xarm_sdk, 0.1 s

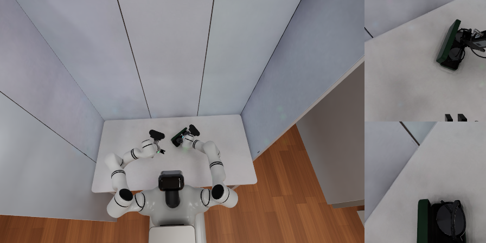R 513 -89 54, 46 5 -88, -70 -59 -40, 4. L 357 88 216, 30 -10 -95, -47 -88 -6, 13. Camera -114 -33 1474, 48 -3 -88, -6 -100 0
right.set_servo_cartesian([512.6, -88.6, 53.6, -155.6, -13.7, -56.4])
right.set_gripper_position(52)
left.set_servo_cartesian([356.6, 87.8, 216.4, -176.5, -17.8, -29.2])
left.set_gripper_position(168)

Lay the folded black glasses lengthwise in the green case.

right.set_servo_cartesian([513.6, -81.1, 39.6, -155.5, -13.0, -56.6])
right.set_gripper_position(0)
left.set_servo_cartesian([356.7, 87.8, 216.5, -176.5, -17.8, -29.2])
left.set_gripper_position(169)
